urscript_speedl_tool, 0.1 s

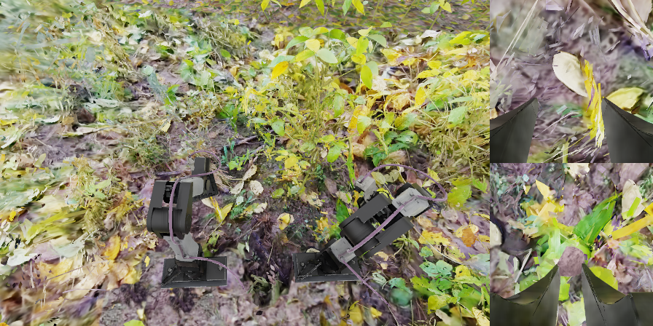R 388 915 355, -45 77 46, 72 0 70, 20. L -196 1017 474, -14 90 42, 95 1 30, 60. Camera 1361, -2 85 53, 100 3 0

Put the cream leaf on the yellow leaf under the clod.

speedl(in_tool([0.000, 0.000, 0.000, 0.00, 0.00, 0.00]), a=5) # right
rq_move(205) # right
speedl(in_tool([-0.010, -0.006, 0.012, 0.04, -0.04, -0.04]), a=5) # left
rq_move(82) # left
